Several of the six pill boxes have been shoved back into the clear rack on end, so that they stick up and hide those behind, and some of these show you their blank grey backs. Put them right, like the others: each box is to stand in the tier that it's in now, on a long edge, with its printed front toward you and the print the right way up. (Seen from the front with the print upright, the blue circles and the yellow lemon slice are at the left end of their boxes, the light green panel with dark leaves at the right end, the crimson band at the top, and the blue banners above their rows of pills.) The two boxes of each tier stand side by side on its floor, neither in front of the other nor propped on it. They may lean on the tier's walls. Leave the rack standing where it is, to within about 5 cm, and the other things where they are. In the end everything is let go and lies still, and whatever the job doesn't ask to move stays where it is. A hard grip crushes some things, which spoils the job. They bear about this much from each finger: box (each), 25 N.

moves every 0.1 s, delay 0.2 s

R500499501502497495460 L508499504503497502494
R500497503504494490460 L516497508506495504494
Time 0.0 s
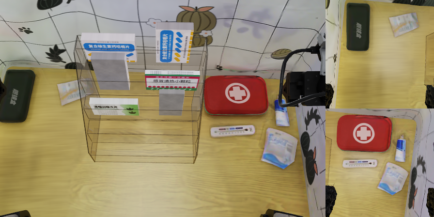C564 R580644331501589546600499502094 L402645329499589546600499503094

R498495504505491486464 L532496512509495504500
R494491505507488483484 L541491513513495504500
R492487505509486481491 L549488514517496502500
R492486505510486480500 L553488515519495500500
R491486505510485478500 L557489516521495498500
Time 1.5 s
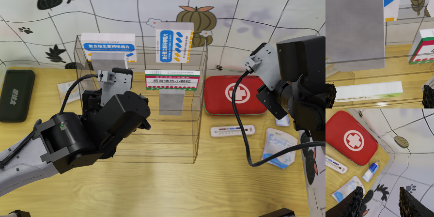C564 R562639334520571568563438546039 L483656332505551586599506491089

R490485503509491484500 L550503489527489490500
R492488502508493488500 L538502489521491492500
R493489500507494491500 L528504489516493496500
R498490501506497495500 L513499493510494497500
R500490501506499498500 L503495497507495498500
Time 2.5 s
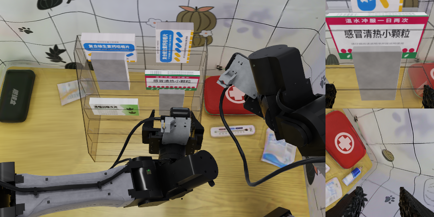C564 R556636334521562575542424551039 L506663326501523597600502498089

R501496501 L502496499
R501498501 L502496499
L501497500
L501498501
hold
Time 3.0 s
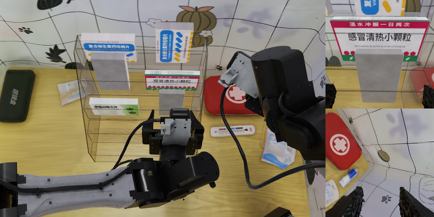C564 R557635335522559578542423547039 L505662326499521598600501500089

hold
hold
hold
hold
L502504509499502500500
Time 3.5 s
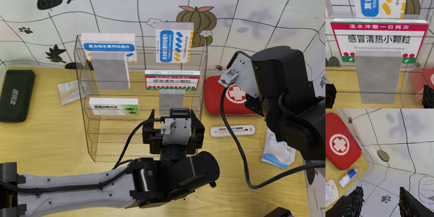C564 R557634335522559578542422547039 L506662326500520598600500500089

L503506519498504500500
L503508524498504500500
L500513528498504501500
L500517524497504502500
L501520521497504503500
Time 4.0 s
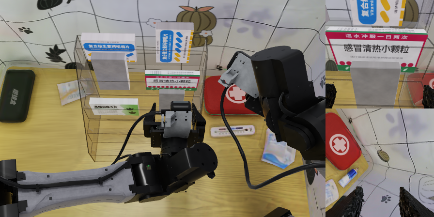C564 R557634335522559578542422547039 L506660331500519598600498500089

L502517519497504502500
L501515518497503502500
L500512515498503501500
L500510512498503501500
L501507506499502500495
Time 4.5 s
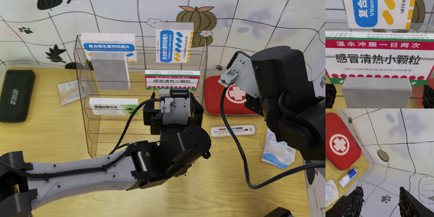C564 R557634335522559578542422547039 L506663339499520598600500501089

L501506500499502500495
L501507499499502500492
L500507499498502500492
L499507500498501500492
L499508501498501500492
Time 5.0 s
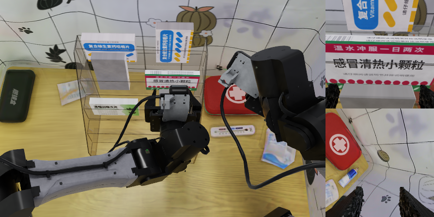C564 R557634335522559578542422547039 L506662340500519598600500501078

L499507500498501500492
L499507501498501501492
L499507500498501501492
L500507500498502501492
L500507499499502501494
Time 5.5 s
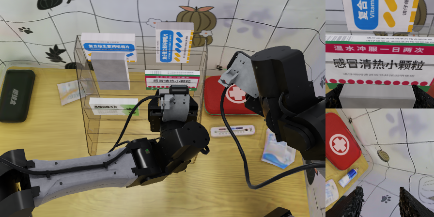C564 R557634335522559578542422547039 L506662340500519598600499501064

L500507499
L499506499
L499506499
L499506499499501502506
R499500491497495496500 L497491496503500501500
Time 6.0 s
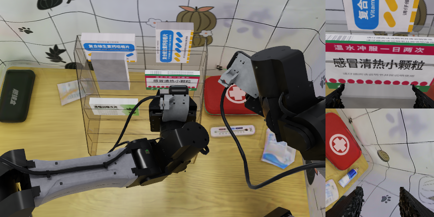C564 R557634335522559578542422547039 L506662340500519598600499501062

R499499483495490492500 L495476492508500500500
R496498476493484489500 L495467490511499500500
R493496473493481487500 L494458489512499500500
R490496473492478485500 L495442489512498499500
R488496473493476484500 L495428490511497496500
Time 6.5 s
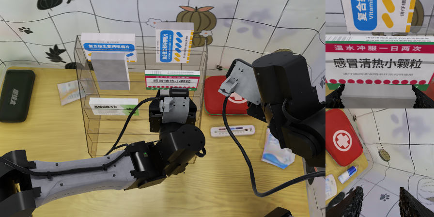C564 R556635330518561577530422554039 L506661339502515599600503498062

R488498474493475482500 L493427491507497496500
R488499474494474481500 L494428492504499497500
R485499477495474480500 L495440491497507500500
R483499480497475479500 L496454490491516503500
R476507486496475477500 L499467486485525504500
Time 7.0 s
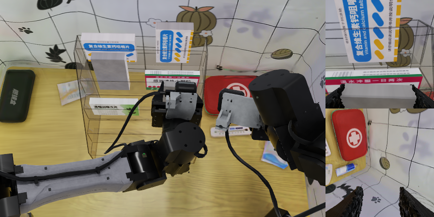C564 R550634321507564577496423564039 L507646337503510599600505496062

R472514491496477475500 L502475483480530504500
R465515497500478476500 L502482481476534504500
R459514499504479479500 L502487480473536504500
R458514499507480480500 L501491476471539504500
R456511499510480483500 L501492472470541503500
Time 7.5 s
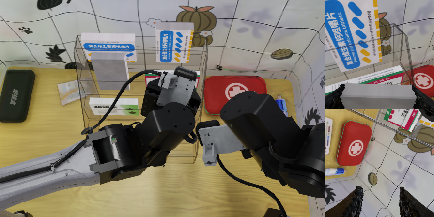C564 R536639315496566575456431558039 L508640333533536587592508462062

R456508498512481486500 L502497469468542502500
R455508497514482487500 L503500467468543500500
R458506494516483489500 L503501466468542498500
R460503492517483492500 L504505466468542496500
R466499491518484495500 L503506467470541494500
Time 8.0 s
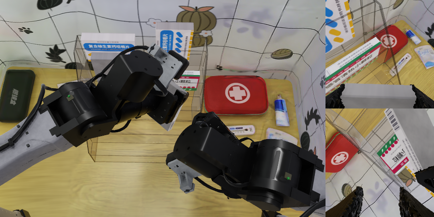C564 R519645311485559579431437534039 L507642330561565545568486428062

R470495490518485498500 L502501467472539491500
R475492490517486500500 L502495470476535488500
R478491489516488501500 L502492473478531486500
R484493491513490500500 L501491482484524486500
R488497491510492499500 L501491490490518487500
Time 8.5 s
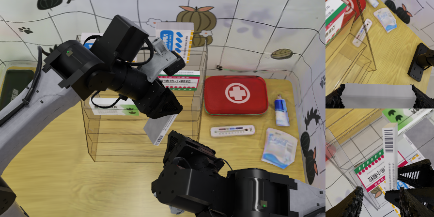C564 R508648304469547583422438506039 L506651325571570493538453420062

R493496496507496500500 L502487493496512489500
R496494499505499501500 L503483493500509491500
R497493502504501501500 L503481494502506492500
R498494502503501501500 L503482496502505493500
R498495502503501501500 L503485497502504494500
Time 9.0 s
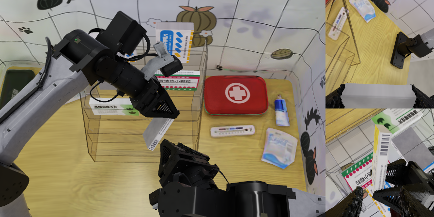C564 R505648301463542583421439496039 L506652323574563478526443422062

R498495502503501501500 L502485497502504494500
R498496501 L502488498502503495500
R499498501 L501493499501502497500
L500496500
L499498501
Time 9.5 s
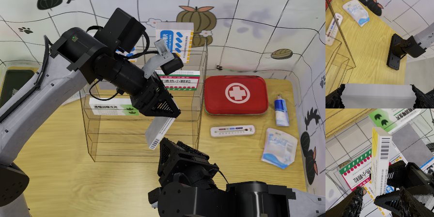C564 R505647302464540584422438495039 L507649322576560476520443420062

hold
hold
hold
R500502500
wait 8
R500504502496503496500
R500507505492506493500
R499506506489509492500
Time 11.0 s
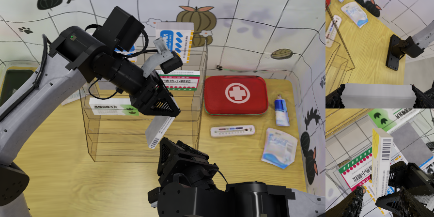C564 R505647302464540585421439495039 L507648323577560476519443420062

R501501507487511493500
R502498506488511495500
R502498507488510495500
R498500510491507498500
R494499513494504501500
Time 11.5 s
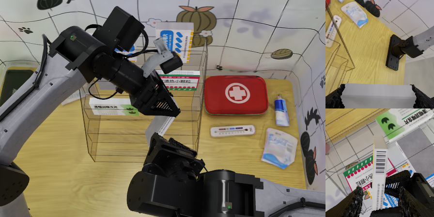C564 R500649305478551583416447510039 L507648323577560476519443420062

R497506513496502501500
R498510512497500500500
R497511512
R498513512
R499509510498499500500
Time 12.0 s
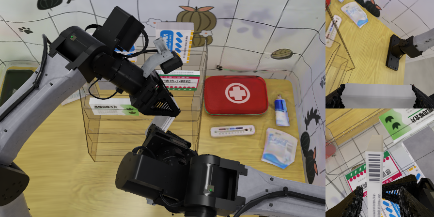C564 R499652311483554582416449516039 L507648323577560476519443420062

R499505508
R500498503500500502495
R502493500501500502495
R502492499501500502493
R503492500501500502493
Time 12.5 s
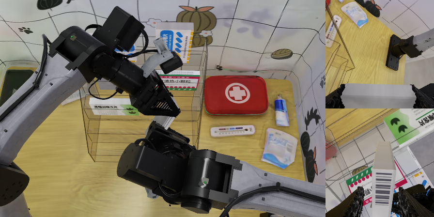C564 R499654313484555582415450517035 L507648323577560476519443420062

R503492501501500502493
R503492501501500502493
R503492500501500502493
R503492500501500502493
R503492500501500502493
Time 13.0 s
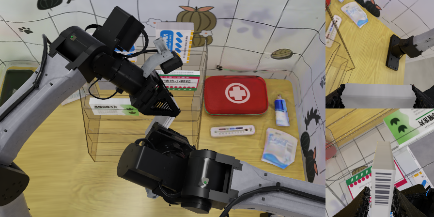C564 R499654314483555582415450516022 L507648323577560476519443420062

R503493500501500502493
R502495500500500501493
R500498500500500500494
R500498500
hold
